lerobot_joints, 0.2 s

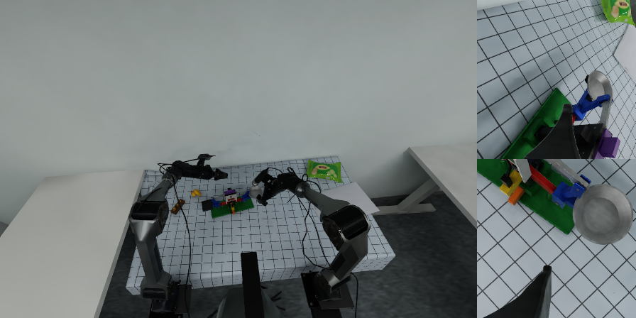R joints 23 100 -65 14 38 -35, 359 -119 191, 31 26 -91, 72 -69 4, 91. L joints -5 116 -87 -63 58 54, 456 89 228, 24 -78 -57, -54 -60 59, 68. Camera -113 7 984, 66 -1 -75, -5 -100 -3
{"right_j1.pos": 23.0, "right_j2.pos": 99.8, "right_j3.pos": -65.3, "right_j4.pos": 13.7, "right_j5.pos": 38.2, "right_j6.pos": -34.6, "right_grip.pos": 91, "left_j1.pos": -4.8, "left_j2.pos": 116.1, "left_j3.pos": -87.1, "left_j4.pos": -63.3, "left_j5.pos": 57.5, "left_j6.pos": 54.1, "left_grip.pos": 68}

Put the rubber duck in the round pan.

{"right_j1.pos": 23.2, "right_j2.pos": 88.8, "right_j3.pos": -57.8, "right_j4.pos": 11.3, "right_j5.pos": 36.7, "right_j6.pos": -27.7, "right_grip.pos": 91, "left_j1.pos": -2.7, "left_j2.pos": 116.8, "left_j3.pos": -86.1, "left_j4.pos": -58.9, "left_j5.pos": 55.6, "left_j6.pos": 60.9, "left_grip.pos": 68}
